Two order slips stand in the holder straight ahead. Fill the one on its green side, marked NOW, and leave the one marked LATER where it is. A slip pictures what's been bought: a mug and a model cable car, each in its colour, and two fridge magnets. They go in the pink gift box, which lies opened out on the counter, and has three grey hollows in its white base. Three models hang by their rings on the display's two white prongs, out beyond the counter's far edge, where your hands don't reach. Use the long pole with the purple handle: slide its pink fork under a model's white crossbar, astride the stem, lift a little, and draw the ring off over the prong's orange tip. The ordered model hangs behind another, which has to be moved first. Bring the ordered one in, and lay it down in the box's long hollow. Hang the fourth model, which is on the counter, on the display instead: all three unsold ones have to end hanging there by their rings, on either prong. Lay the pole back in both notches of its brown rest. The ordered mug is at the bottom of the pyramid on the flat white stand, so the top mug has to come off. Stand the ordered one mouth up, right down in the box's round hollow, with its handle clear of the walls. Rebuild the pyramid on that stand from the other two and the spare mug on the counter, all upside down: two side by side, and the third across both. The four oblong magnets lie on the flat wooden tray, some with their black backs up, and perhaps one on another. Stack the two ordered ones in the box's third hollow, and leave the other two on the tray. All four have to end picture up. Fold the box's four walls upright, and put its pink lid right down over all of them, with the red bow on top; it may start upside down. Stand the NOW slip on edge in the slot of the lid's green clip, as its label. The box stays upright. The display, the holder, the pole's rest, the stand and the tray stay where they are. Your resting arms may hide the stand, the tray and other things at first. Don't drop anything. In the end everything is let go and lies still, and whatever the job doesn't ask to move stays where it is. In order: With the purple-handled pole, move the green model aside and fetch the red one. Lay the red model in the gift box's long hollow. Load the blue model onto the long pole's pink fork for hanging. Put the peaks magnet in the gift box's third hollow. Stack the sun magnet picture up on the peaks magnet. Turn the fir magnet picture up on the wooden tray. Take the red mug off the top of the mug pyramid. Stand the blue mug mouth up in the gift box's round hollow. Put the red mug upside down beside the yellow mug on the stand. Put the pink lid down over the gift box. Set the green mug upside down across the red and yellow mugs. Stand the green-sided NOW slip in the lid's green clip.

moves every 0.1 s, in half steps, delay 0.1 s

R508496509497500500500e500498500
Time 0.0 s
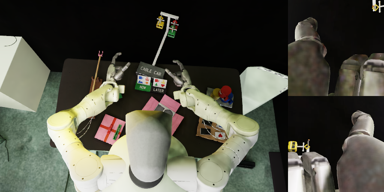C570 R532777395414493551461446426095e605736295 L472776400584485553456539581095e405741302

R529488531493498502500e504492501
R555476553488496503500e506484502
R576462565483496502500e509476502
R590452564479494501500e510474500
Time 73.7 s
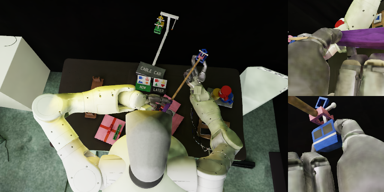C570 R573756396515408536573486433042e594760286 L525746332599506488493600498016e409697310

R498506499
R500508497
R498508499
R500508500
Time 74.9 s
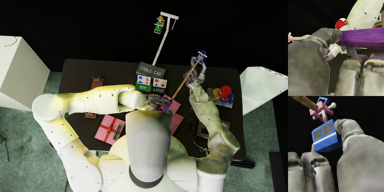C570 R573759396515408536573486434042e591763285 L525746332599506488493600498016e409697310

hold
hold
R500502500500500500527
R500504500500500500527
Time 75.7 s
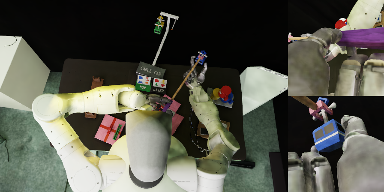C570 R573760396515408536573486433062e591763285 L525746332599506488493600498016e409697310

R497514495
R497512495
R498514493
R499514494e485514493
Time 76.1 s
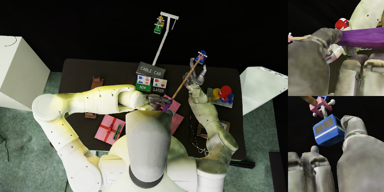C570 R572763394516408536573486433062e590764285 L525746332599506488493600498016e409697310

R498514496e485514493
R497516495
R497512495
R498510496
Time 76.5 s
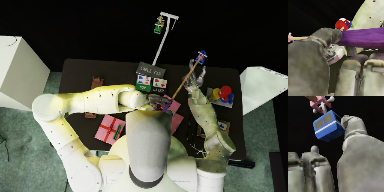C570 R572766393516408536573486433062e588766284 L525746332599506488493600498016e409697310

R498510496
R500510497
R500508497
R500506497
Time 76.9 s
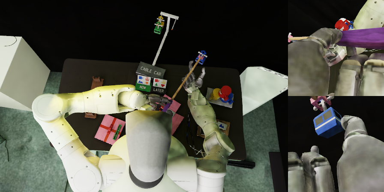C570 R572768393515408536573486433062e586767284 L525746332599506488493600498016e409697310

R498508496e487510494
R497508498e485512493
R498506499
R500504500
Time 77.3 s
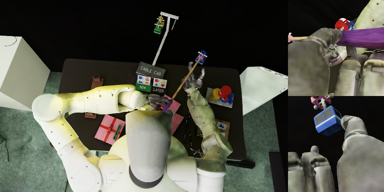C570 R571769392515408536573486433062e585768283 L525746332599506488493600498016e409697310

R500506497
R500506497
R500508497
R500508497
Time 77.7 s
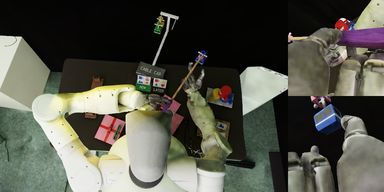C570 R571770392515408536573486433062e584768283 L525746332599506488493600498016e409697310

R498506499
R498506499
hold
hold
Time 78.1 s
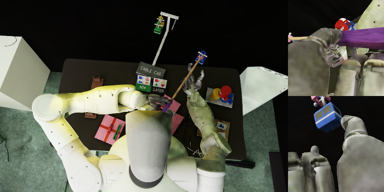C570 R571772391515408536573486433062e584768283 L525746332599506488493600498016e409697310

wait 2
L499502507500498500490
L500504513500496500490
L499506520500492500490
L500508523500490500490e510486503
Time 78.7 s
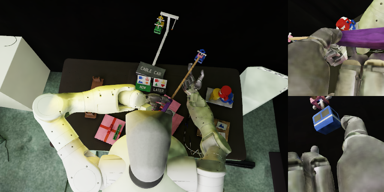C570 R571772391515408536573486433062e583768283 L525746334599507490493600498016e409697311

L501508524500492500490e513484503
L501506524500492500490
L499508524500492500490
L499510524500492500490
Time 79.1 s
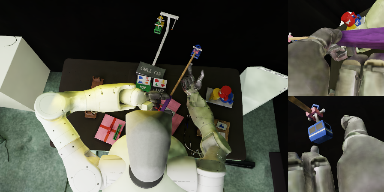C570 R571772391515408536573486433062e583768283 L525748339600507497493600497016e411696311

L500512523499492502490
L501514521499492502490
L501514521500492500490
L501514518500494500490e511496506
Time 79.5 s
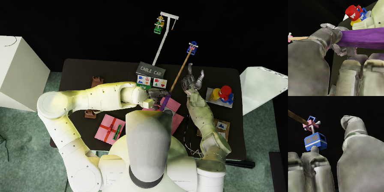C570 R571772391515408536573486433062e583768283 L525751344600507503493600496016e412698313

L501516518500494500490e512496504
L501516518500494500490
L499518517500494500490
L501518518500494500490
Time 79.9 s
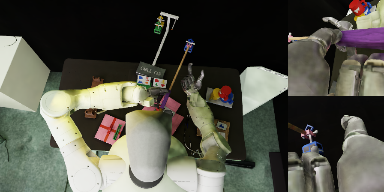C570 R571772391515408536573486433062e583768283 L525754348599507507493600496016e414698314

L501520518500494500490
L500522516500494500490
L500520516500494500490
L499520517500494500490
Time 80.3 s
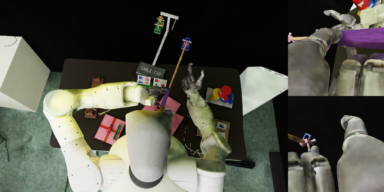C570 R571772391515408536573486433062e583768283 L526758351599507512493600496016e416701315

L499520517500494500490
L500520516498494499490
L500520516498494499490
L500520516500494500490
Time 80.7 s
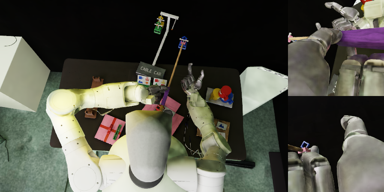C570 R571772391515408536573486433062e583768283 L526762355598507516494600496016e417704316

L500520516500494500490
L499520517500494500490
L499520517500494500490
L502520517500494500490
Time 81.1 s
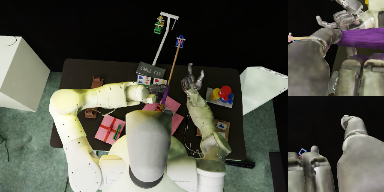C570 R571772391515408536573486433062e583768283 L526767359598507520494600496016e419706318

L502520517500494500490
L500520516500494500490
L500520516500494500490
L500520516500494500490
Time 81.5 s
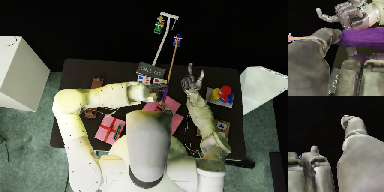C570 R571772391515408536573486433062e583768283 L526771362597507525494600495016e421709319

L500520516500494500490
L500518516498494499490
L501510508
L501510508500498500490
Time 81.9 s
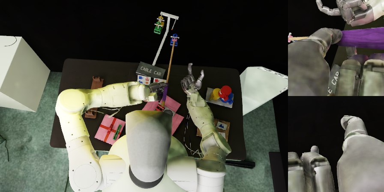C570 R571772391515408536573486433062e583768283 L526775365595507529494600495016e423712319

L500514513500496500490
L500512510
L501510508500496500490
L501512508
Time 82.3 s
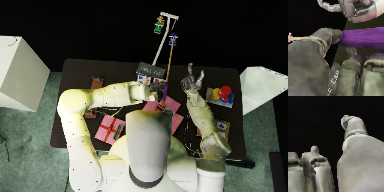C570 R571772391515408536573486433062e583768283 L526777368595507531494600495016e424714320

L501510508
L499508507500498500490
L501508506
L501508506500496500490
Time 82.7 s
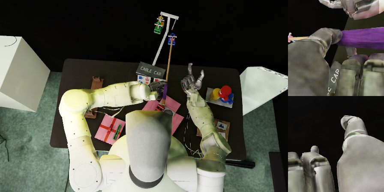C570 R571772391515408536573486433062e583768283 L526780369594507533494600495016e425715320

L501508506
L499506507
L501504506
L500506503500498500490
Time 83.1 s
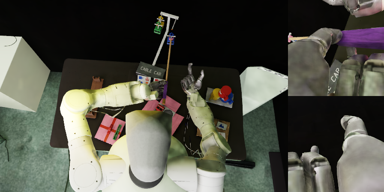C570 R571772391515408536573486433062e583768283 L526781371594507534495600494016e426716320

L500504503
L500504503
L500504503
L501506506500498500490
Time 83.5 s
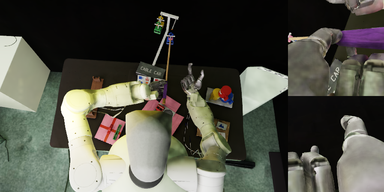C570 R571772391515408536573486433062e583768283 L526782371593507535495600494016e427717321

L501506506
L500506503
L499504504500498500490
L499504504
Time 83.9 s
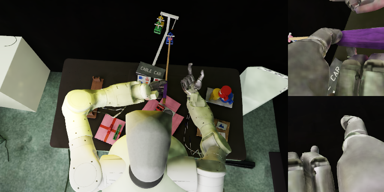C570 R571772391515408536573486433062e583768283 L526783372593507536495600494016e427718321

L500504503
hold
hold
hold
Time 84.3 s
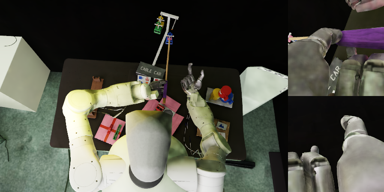C570 R571772391515408536573486433062e584768284 L526784373593507537495600494016e428718321

hold
R488496508498496493500e503494505
R462488531492484471500e517478521
R439484554486474443500e530456539
R441494565480472423500e540438549
R468510566477480410500e544426550
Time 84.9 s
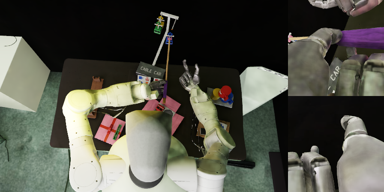C570 R561770400482412544573458447062e588762289 L526784373593507537495600494016e428718321

R510524561479490404500e545420543
R550526553483500412500e538426533
R570518540487506429500e532440520
R554508522492506458500e521464509
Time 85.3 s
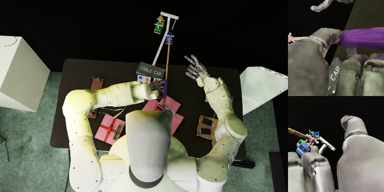C570 R563775412431450553532414460062e596747297 L526784373593507537495600494016e428718321

R522502507497502485500e508486503
R504502501
hold
hold
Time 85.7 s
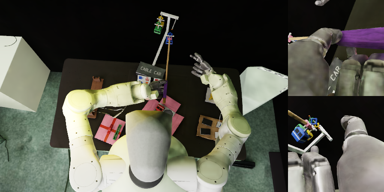C570 R568776414427461555520410462062e598743298 L526784373593507537495600494016e428718321

hold
L503506510
L504512518
L505510519
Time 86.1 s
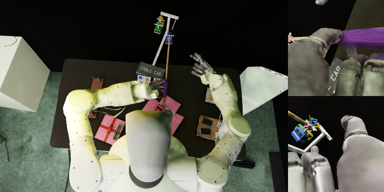C570 R568776414426461555520410462062e598743298 L527785374593507537495600494016e429719321

L508504522
L511500522
L511500522
L509500520
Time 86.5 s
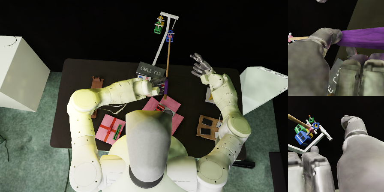C570 R568776414426461555520410462062e598743298 L528785379593507537495600494016e433720322

L509500517
L509500517
L508502516
L508504516
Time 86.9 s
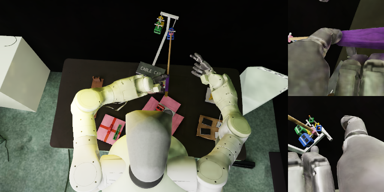C570 R568776414426461555520410462062e598743298 L530786383593507537495600494016e436720323

L509504517
L509504520
L509502520
L508506516
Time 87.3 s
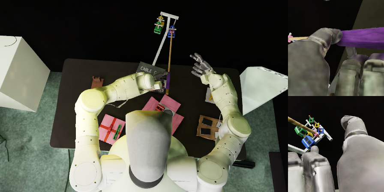C570 R568776414426461555520410462063e598743298 L531786388593507537495600494016e440722323

L506508512
L505514507
L503518502
L501518496
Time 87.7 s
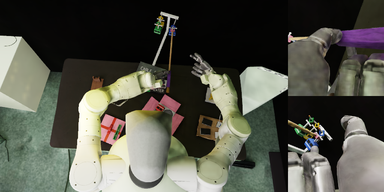C570 R568776414426461555520410462063e598743298 L533788390593507537495600495016e443723323

L498514493
L497510490
L497506488
L497502488
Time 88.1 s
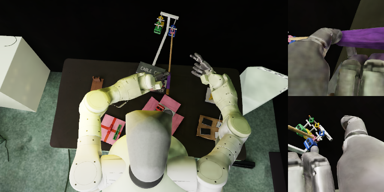C570 R568776414426461555520410462063e598743298 L532791389593507537495600494016e443725323

L499502492
L498500493
L499500492
L498500493
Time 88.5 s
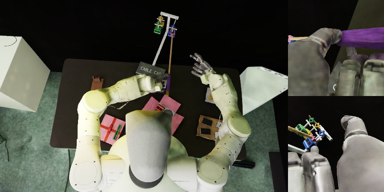C570 R568776414426461555520410462063e598743298 L532791386593507537495600494016e442725323

L499500492
L498500493
L498500493
L498500496
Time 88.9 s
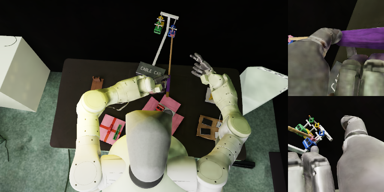C570 R568776414426461555520410462063e598743298 L532791385593507537495600494016e441724323

L498500496
L499500494
L499500494
L498500493
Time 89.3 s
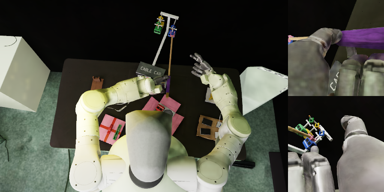C570 R568776414426461555520410462063e598743298 L532792384593507537495600494016e440724322

L498500493
L499498494
L499498494
L498500496
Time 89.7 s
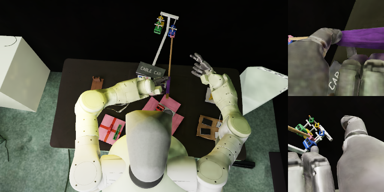C570 R568776414426461555520410462063e598743298 L532791382593507537495600494016e439724322

hold
hold
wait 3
L482500506502498501490e490496500
L435504520505500507490e467484497
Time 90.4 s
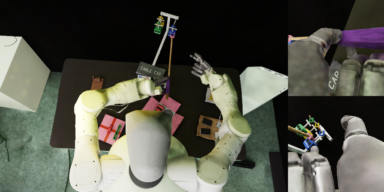C570 R568776414426461555520410462063e598743298 L531791382593507537494600495016e437723322

L373506535510502510490e438468492
L319504538512502514490e412454482
L281504525510502516490e395448468
L259504501504500514490e386446451
